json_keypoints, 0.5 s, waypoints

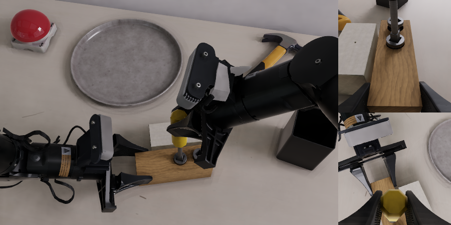R 340 -20 184, 1 70 -72, 100 -5 -3, 24. L 312 41 43, 30 -83 -48, -94 -34 1, 48. Camera 92 -52 632, 50 9 -86, 19 -98 0
{"right": {"points": [338.8, -103.4, 270.4, 317.9, -18.9, 184.9, 361.6, -21.0, 183.4]}, "left": {"points": [276.7, 139.9, 100.9, 280.3, 29.1, 43.7, 344.3, 52.7, 42.8]}}

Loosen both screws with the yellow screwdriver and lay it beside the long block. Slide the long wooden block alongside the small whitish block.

{"right": {"points": [293.3, -93.0, 293.2, 330.0, -15.6, 208.6, 346.7, -26.6, 208.1]}, "left": {"points": [276.7, 140.0, 101.0, 300.6, 36.7, 43.4, 324.1, 45.3, 43.1]}}
